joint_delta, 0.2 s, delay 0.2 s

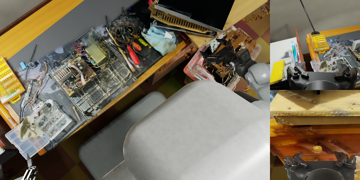R joints 69 -64 -126 89 28 -2 -20, 249 -495 -69, 74 0 -68, 0 -100 0, 89. L joints 117 -69 -73 -136 -24 33 31, 296 343 218, 79 -19 -58, -25 -97 -2, 89. Camera 97 18 1266, 14 -11 -98, -61 -80 0

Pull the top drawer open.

R508500494493498503503496
